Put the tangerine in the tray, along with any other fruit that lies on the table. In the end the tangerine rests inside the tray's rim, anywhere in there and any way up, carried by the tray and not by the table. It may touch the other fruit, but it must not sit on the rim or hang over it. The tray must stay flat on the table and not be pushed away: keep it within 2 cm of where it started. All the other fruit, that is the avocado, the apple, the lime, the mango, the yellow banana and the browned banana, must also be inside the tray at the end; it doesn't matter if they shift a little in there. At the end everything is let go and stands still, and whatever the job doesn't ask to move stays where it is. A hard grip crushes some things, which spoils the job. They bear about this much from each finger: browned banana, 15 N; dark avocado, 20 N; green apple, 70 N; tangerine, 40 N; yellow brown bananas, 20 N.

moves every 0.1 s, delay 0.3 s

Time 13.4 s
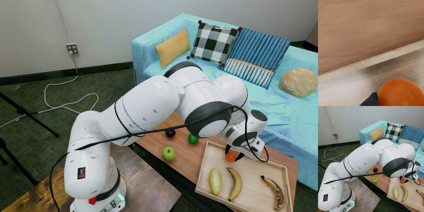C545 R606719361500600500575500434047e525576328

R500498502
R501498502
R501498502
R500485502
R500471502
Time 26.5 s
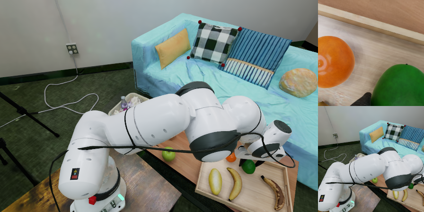C545 R624720348500600500599501490062e531587319

R499499500500501500518
R499499500500501500510
hold
hold
hold
R499483500
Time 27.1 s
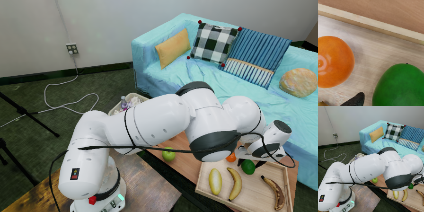C545 R624720348500600500599500490079e531587319

R499468500
R495444502
R488425504
R463429515
R440439525500498503500
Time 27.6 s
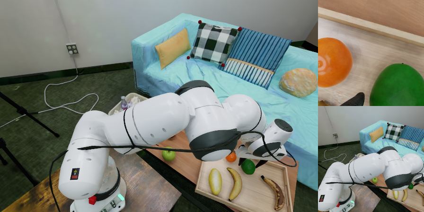C545 R625716348501600500599499489079e529584319

R420460534501497504500
R410476538500496503500
R410488539501495502500
R412493539501494501500
R415495538500493501500
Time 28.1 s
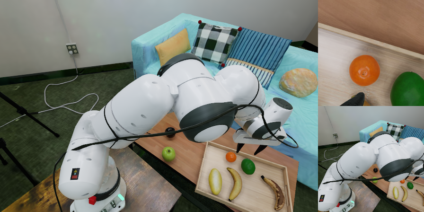C545 R613695356501600500600499491079e520565320

R418494538500492500500
R421493538500492499500
R423492538500492499500
R424491538500492499500
R426491538500492499500
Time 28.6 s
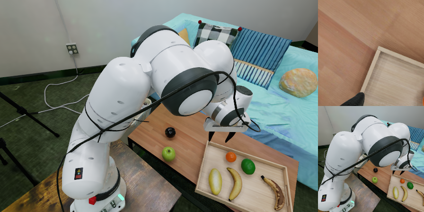C545 R581695373499600500600501500079e507552325

R427491538500493499500
R428491539500493498500
R430491539500495498500
R431491539500496498500
R444491533500497498500
